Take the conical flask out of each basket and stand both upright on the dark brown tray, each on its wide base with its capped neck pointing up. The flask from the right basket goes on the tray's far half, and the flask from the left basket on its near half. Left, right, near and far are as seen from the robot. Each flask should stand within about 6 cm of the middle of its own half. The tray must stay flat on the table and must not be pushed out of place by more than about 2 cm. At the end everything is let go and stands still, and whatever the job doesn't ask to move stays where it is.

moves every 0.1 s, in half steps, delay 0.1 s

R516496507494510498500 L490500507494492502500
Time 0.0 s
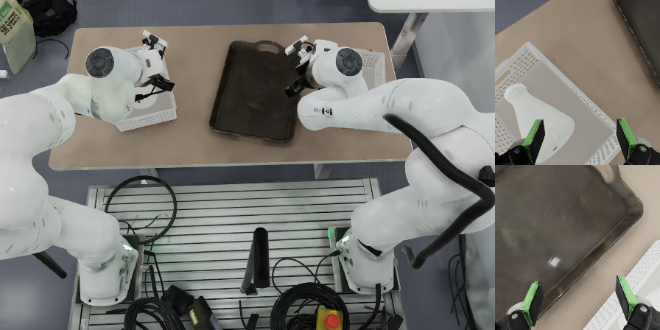C565 R542761443478585548576484563081e595652322 L431753440517583553587512452081e389652309

R531494514488518495500 L481498517488484503500
R549488525483526491500 L472496528482476507500
R550486527481528491500 L470496532478474507500
R552488527478530493500 L468500532476472507500
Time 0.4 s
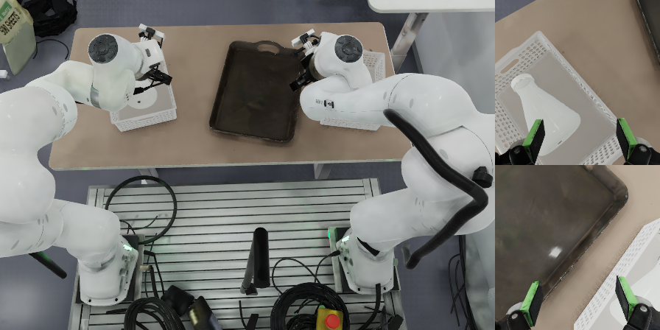C565 R549760446488590542584486553081e593652322 L427753444509588546592510463081e391652312

R552492529478530495500 L468498532478472505500
R552494527478530495500 L470502530478472503500
R552492529478530495500 L468502528478474501500
R550492527478530497500 L466502530476474501500
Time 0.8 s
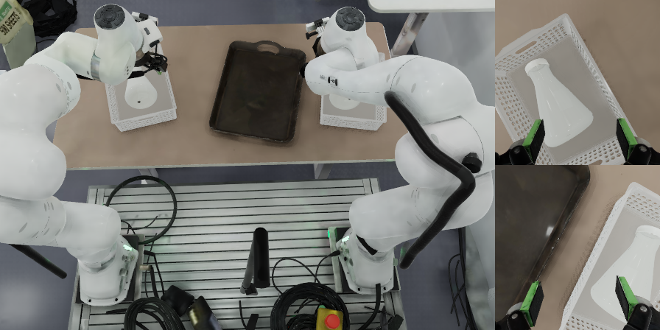C565 R561758451499596529593490535081e592652328 L420753449499595531598507481081e394652322

R554494529478530499500 L470502530476472501500
R554496527478530501500 L472504532476472499500
R552496527478530503500 L470506532478472497500
R550496527478530503500 L468506530478474495500
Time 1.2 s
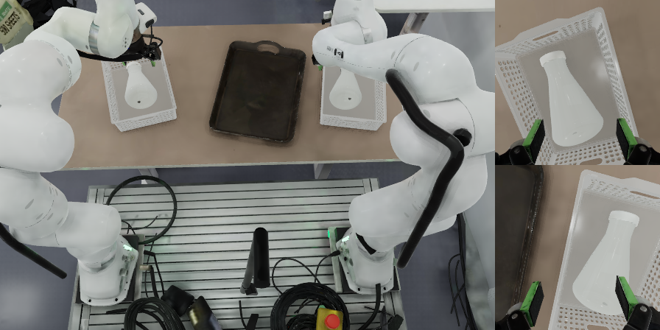C565 R572758456504599513599494514081e592653337 L413755455495599514600505501081e394654334

R548496527480530503500 L470504528478474495500
R529498518488518503500 L485502517486484495500
R523498515490514503500 L487502515488488495500
R523498511488516503500 L487502511488486495500
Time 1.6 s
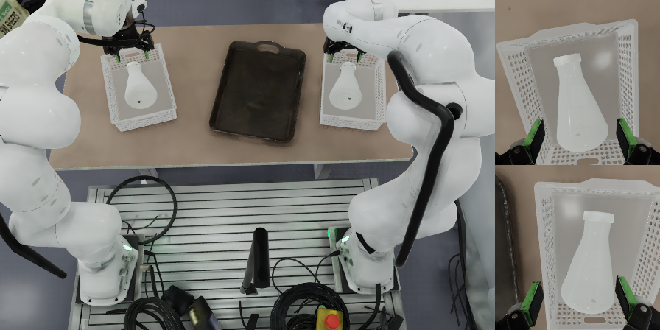C565 R581758460503600500600497497081e593656348 L408756460497600501599502516081e393657346

R531498518488516503500 L481502519488484495500
R521500515492512504500 L489504517492490498500
R514498507494510504500 L496502508492492498500
R512496505494508504500 L494498506494492498500
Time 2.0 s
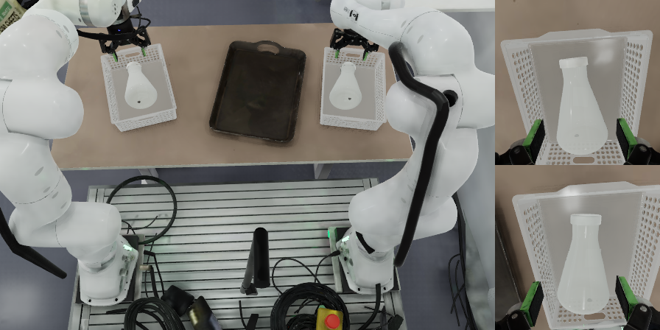C565 R585758463501600493599498487081e594657353 L405757462500600494597501524081e392660352

R515498509494508504500 L491500510494492496500
R514502509494508502500 L492502508494492496500
R512500507496508502500 L494502508494494498500
R512498507496508502500 L493500510496494498500
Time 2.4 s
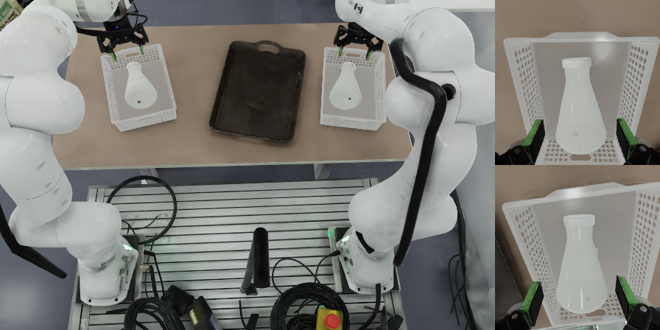C565 R588758464498599489598500481081e595659356 L404757464503599490595500530081e392661355

R508498504496506502500 L496500506496496498500
R504500504
hold
hold
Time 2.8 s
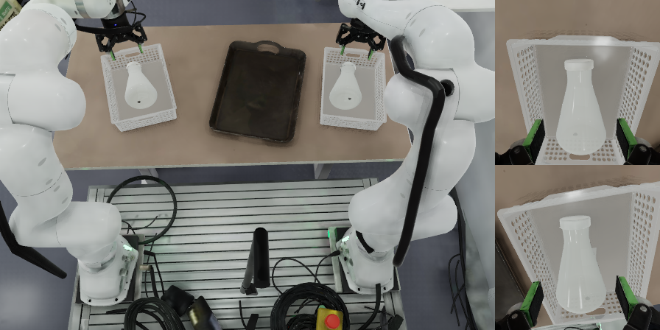C565 R590758465497599487598500478081e595660358 L403758464504599488595500532081e392663357

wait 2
R500520504494500502500 L498522506494500498500
R501542510488500503500 L495544510488500495500
R503566516480498505500 L493568516480500493500
R503568516476498507500 L495568516478500493500
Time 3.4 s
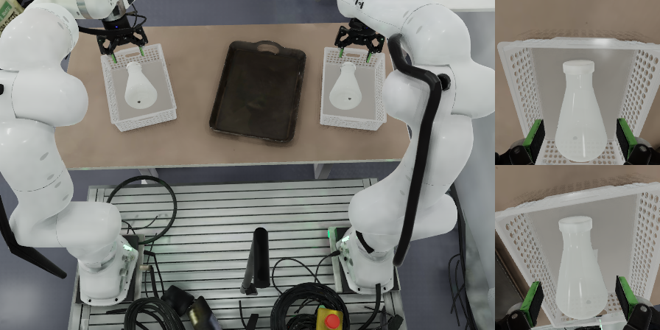C565 R590764465496598481598500478081e595663363 L402764465506598482595500532081e391666362

R501558510480500505500 L497558512480500493500
R502546508486500503500 L498548508484502495500
R502538502488498503500 L498538504488502497500
R500518502492500502500 L498518504494500498500
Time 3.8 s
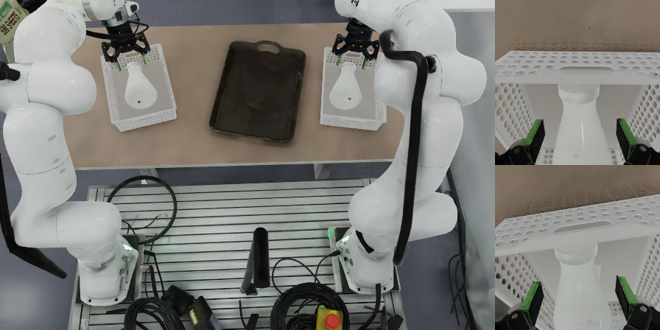C565 R590776467493595468598500479081e596671376 L402776467510594469595500531081e390675373

R502518504 L500514504
R500516500 L498516500
R500522500 L498524500
R500522502 L500522502
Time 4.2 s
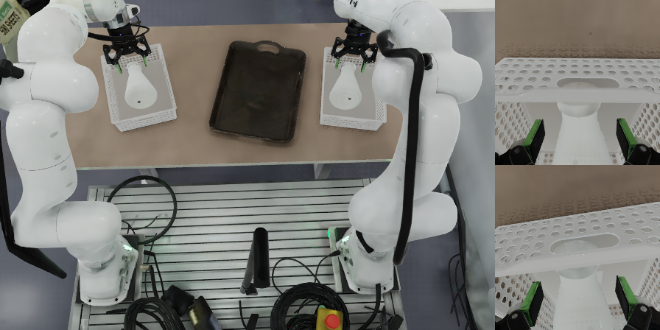C565 R590780467493594466598500479081e596674379 L402780467511594467595500531081e390678376

R500516502 L500516502
R502514502 L500514502
R502514502 L500516502
R502514502502498500460 L500514502500500500460
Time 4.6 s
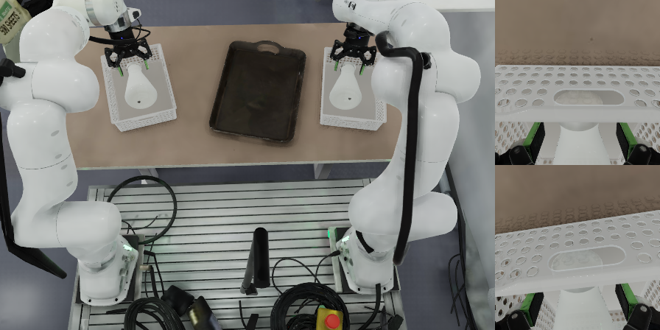C565 R590783467493594466598500478081e596674380 L402783467511594467595500531081e390679377

R500512500502498500460 L498510500500500502460
R500506500500500500460 L498504500500500502460
R502502500500500500460 L498502502502500500460
R502500500500500500460 L498502502502500500460
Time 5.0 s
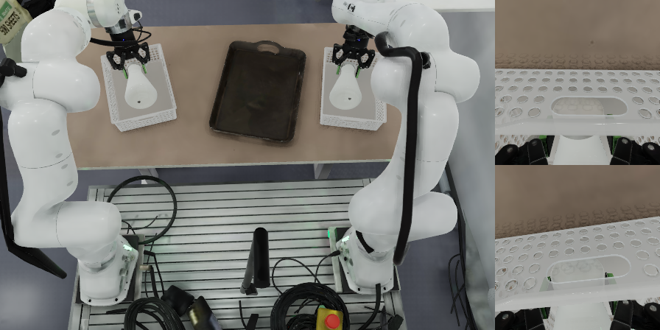C565 R590785467493594466598500479055e596675380 L402785467511594467595500531053e390680377

R502502500500500500460 L498502500500500500460
R500502500500500500460 L498502500500500500460
R500502500500500500460 L498500500500500500460
R500474500500500500460 L500474500500500500460
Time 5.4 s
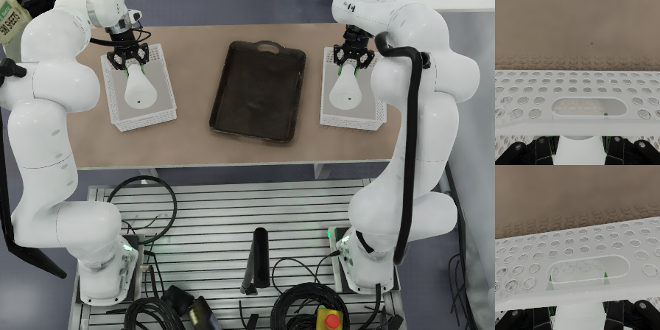C565 R590785467493594466598500479047e596675380 L402785467511594467595500531046e390679377

R498448500 L502446498
R492408502504492500490 L510406497502500502490
R484392501508484498490 L516388493504500502490
R476402501514476497490 L531390490512500505490
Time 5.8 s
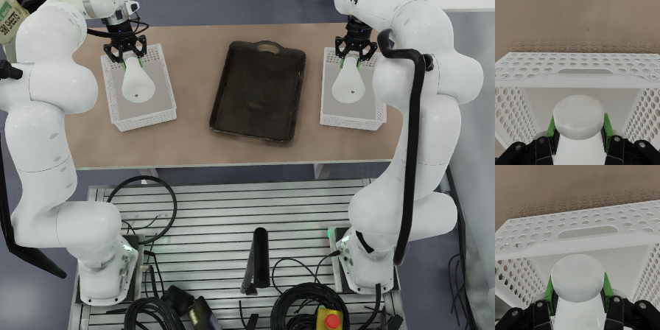C565 R589772468494595468599501483047e596671376 L403772467511594469595500531046e390675373

R474418500518470497490 L535398486518500507490
R468434502520468499490 L551412479525500510490
R464438504522468499490 L562422476529500510490
R456444505524470501490 L564448476531500510490
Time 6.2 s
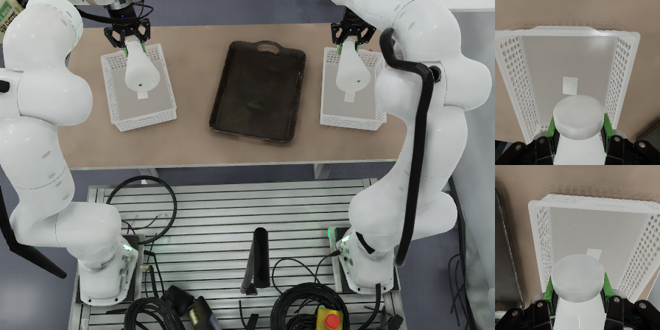C565 R583755469500598480600501505046e593664366 L412751465506598483595500531046e393665360

R452450505524470501490 L557464477531498510490
R472474500514484501490 L531488488518498507490
R476484503514484503490 L533490488518500507490
R471484508520476505490 L545484491524500507490
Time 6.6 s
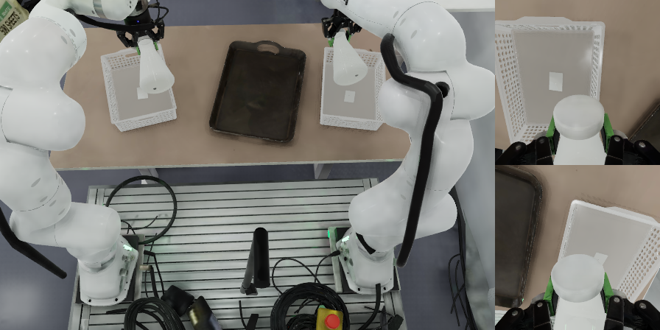C565 R574746470501600494597500522046e592659357 L422744461500600500595500531046e396657344

R454474505526470508490 L569480478533500510490
R452474497525472510490 L568482468533500512490
R456484505525474512490 L557490479531498512490
R457490507525474514490 L561494482531498510490
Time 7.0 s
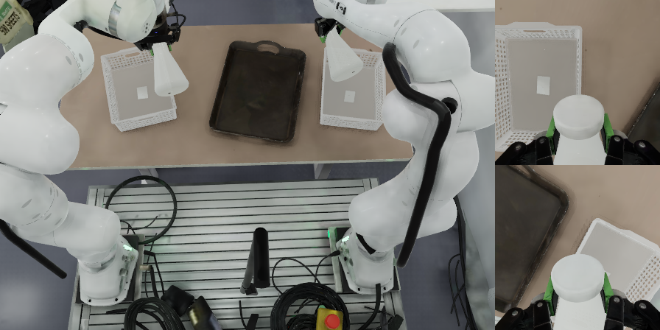C565 R566742472495599511591500542046e591656349 L435741457493597522595500531046e397654333

R452490505525474514490 L565492480531500510490
R452490503525476516490 L563492478531500510490
R452496505525476518490 L561494480531498512490
R450498505525476520490 L563496482533498512490
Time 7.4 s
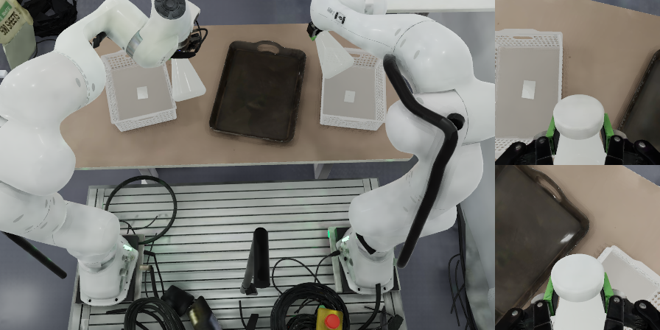C565 R556740474481595526582500558046e591654342 L448740452486590542595500531046e398653326

R452498505525478522490 L563498480533500510490
R452498505525478522490 L563496480533500510490
R452498505525478524490 L561496482531500510490
R450500505525480526490 L565496482531498510490
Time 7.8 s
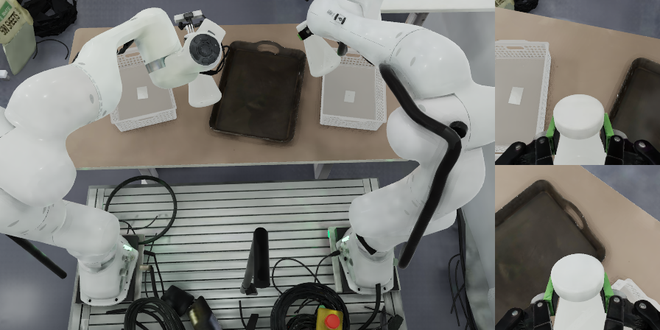C565 R546739475463585537571500571046e591654340 L461739448480576562595500531046e400653324

R452500505522480527490 L567500482531498510490
R453502507522480527490 L567496484533498510490
R453502509522482527490 L567498484533500510490
R453502509522482529490 L567498484533500510490
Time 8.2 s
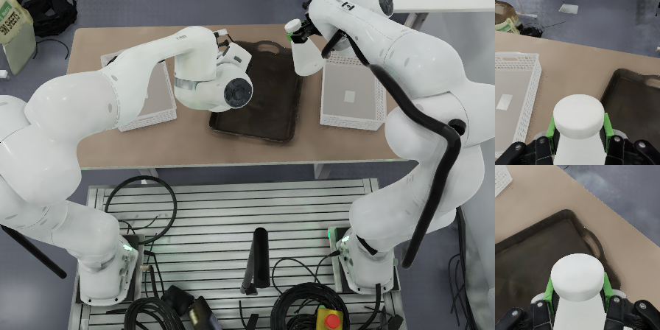C565 R536740476442570543560501580046e590654341 L475740443475559577595500531046e405654327

R451504507520482529490 L567502484531498510490
R457504509520484531490 L567500482531498510490
R457508509518484531490 L567504482533498510490
R457508507518484533490 L567506482534500508490
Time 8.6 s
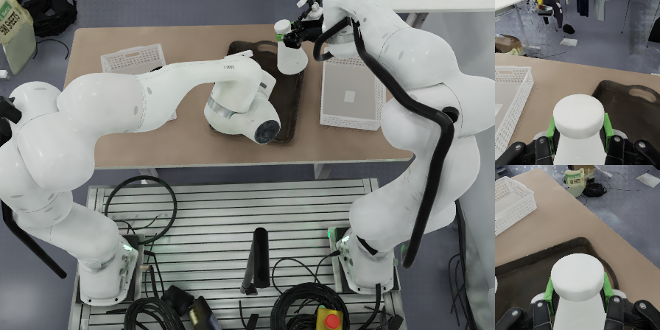C565 R526741477424550543549501587046e589656347 L488740439471538588595501531046e412658336

R459512508518486533490 L565516482528500508490
R463516508516488531490 L559520485522498505490
R476512505511492519490 L536510494514498503490
R482514507507496512490 L526516498508500502490
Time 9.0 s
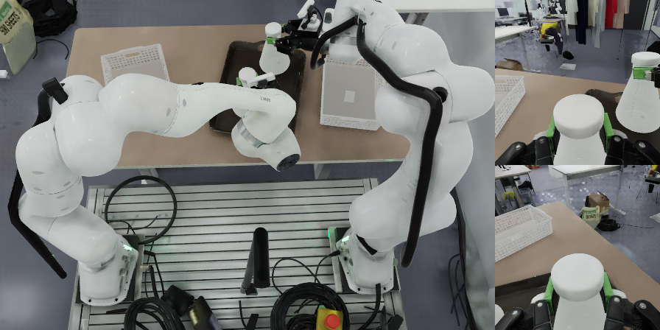C565 R518745478412527539540501591046e589659356 L500745434469521593595501531046e423665346

R480514503505496510490 L518516499
R476526501503496510490 L520522495
R484526505504498508490 L520520495504498500490
R490508503504498506490 L512508499
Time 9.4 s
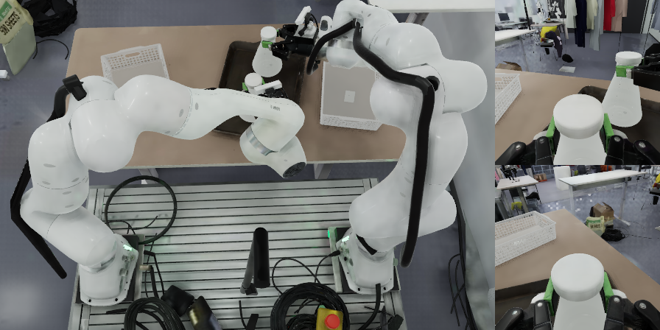C565 R515749478409520537538501592046e589662362 L504749433469519593595501531046e428669349

R494504500 L508506500
R496508500 L504508500
R496514500 L504510502
R496514502 L506512500
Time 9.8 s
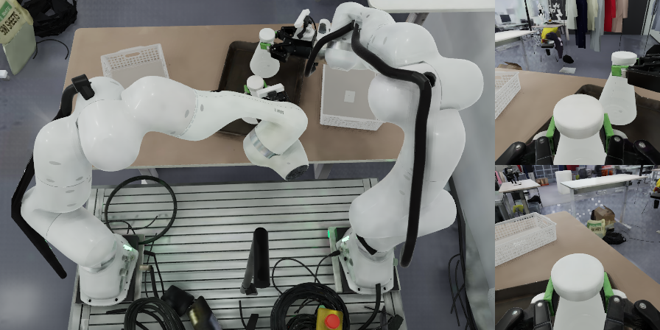C565 R514751479409518537537500593046e588663364 L505752433469518593595501531046e430671351

R496512502 L504510500
R496510502 L504508500
R498504500 L504504500
R498504500 L504504502
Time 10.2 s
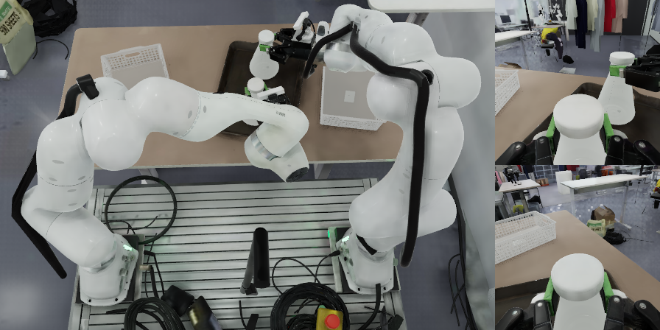C565 R513753479409517537537500593046e588664366 L506754433469517593595501531046e431672351

R498504500 L502504502
R498504500 L502504502
R500504500 L502504502
R500504500 L502504502
R500504500 L502504500
R500504500 L502504500
R500504500 L502504500
R500504500 L502504500
R500504500 L502504498
R500504500 L500504498
R500504498 L500504498
R500506498 L500506498
R500508498 L500508498
R500508498500500500535 L502508498500500498535
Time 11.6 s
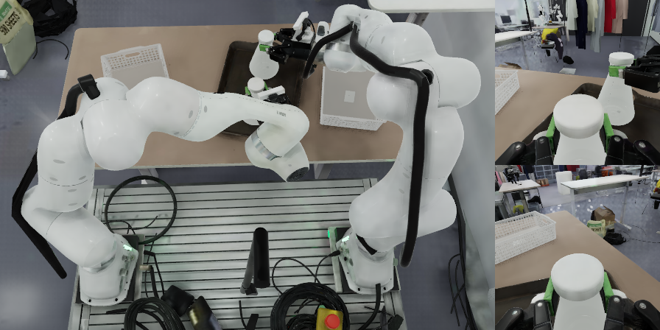C565 R513753479409517537537500593046e588664366 L506754433469517594595501532046e431672352

R502508498500500500535 L502508498500500498535
R504508498498500498535 L502508496498500498535
R504494498500500500528 L498492496500500502527
R521472491500500500518 L505472478502500500517
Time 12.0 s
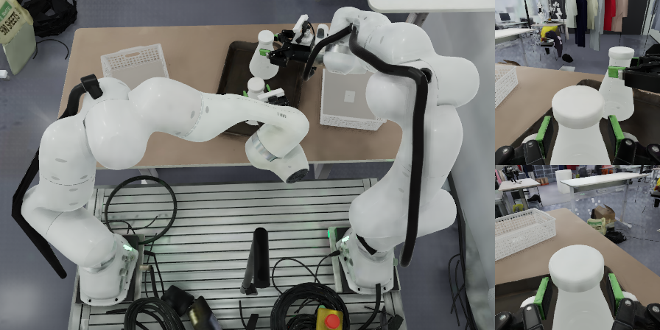C565 R513756479409518537537500593067e588665366 L506756433469518593595500531067e432673352

R537464482500500500510 L510468459500500500509
R560442473 L516450439
R566428470 L518434433
R560428470 L514432439
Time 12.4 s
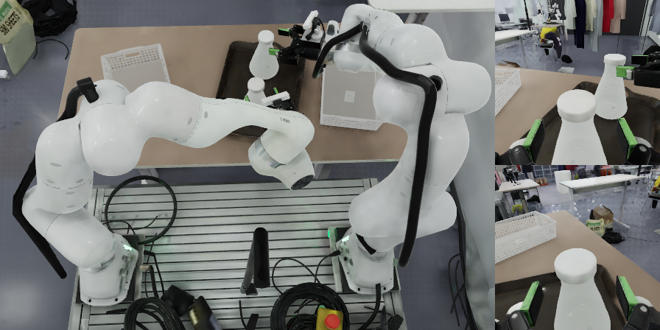C565 R522748476409518537538500593081e591661360 L510748424470518594595500531081e431670347

R548436473 L511440449
R523466483 L503470476
R508486492 L498490494
L494502502
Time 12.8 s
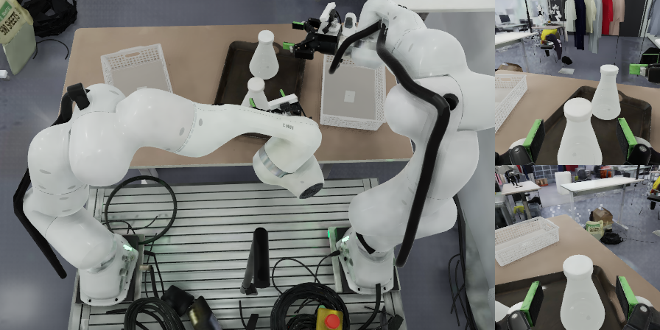C565 R530739472409518537538500593081e593657351 L512738416470518594595500531081e430667342

R498494500
R500492500 L498496498
R500496498
hold
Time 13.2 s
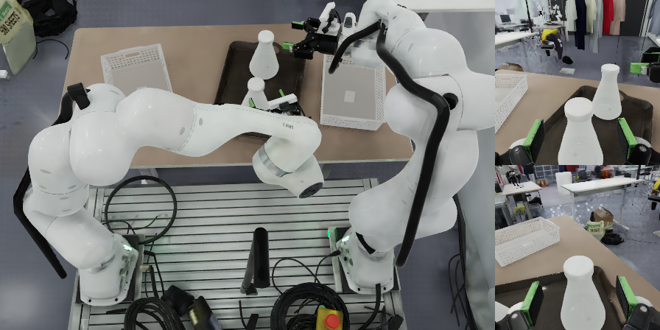C565 R530738472409517537537500593081e593657351 L512739416469518594595500531081e430667342

hold
hold
hold
hold
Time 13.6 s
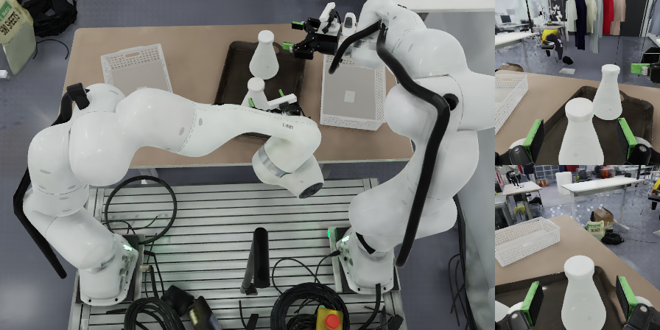C565 R530738472409517537537500593081e593657351 L512739416469517594595500531081e430667342

hold
hold
hold
hold
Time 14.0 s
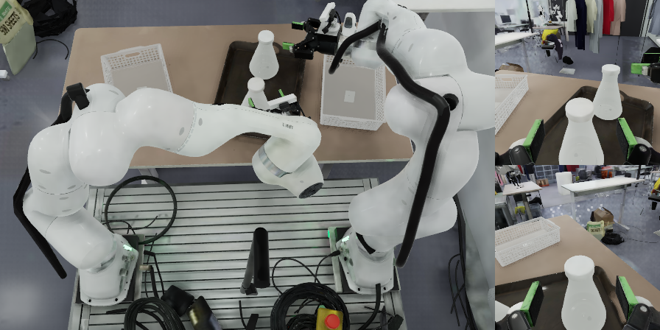C565 R530738472409517537537500593081e593657351 L512739416469518594595500531081e429667342

hold
hold
hold
hold
